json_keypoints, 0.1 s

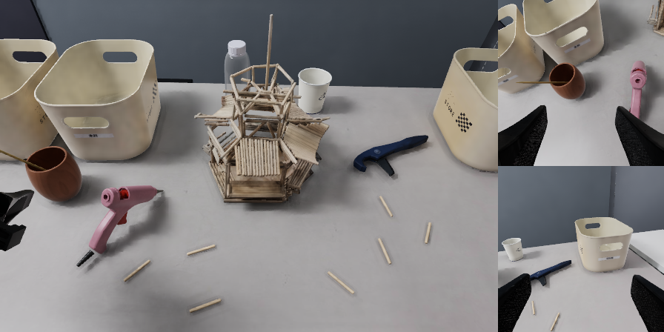R 178 -338 199, 97 -22 -10, -23 -97 -6, 100. L 228 293 176, 80 1 -61, -25 -90 -35, 66. Camera -18 -2 463, 71 0 -71, 2 -100 1
{"right": {"points": [61.3, -312.0, 210.8, 191.3, -280.1, 202.5, 164.1, -396.5, 194.8]}, "left": {"points": [132.9, 291.3, 248.8, 217.4, 253.6, 161.1, 239.4, 331.4, 191.1]}}

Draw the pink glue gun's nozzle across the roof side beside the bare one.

{"left": {"points": [172.4, 269.7, 250.1, 236.8, 222.0, 151.3, 267.7, 298.3, 170.9]}}
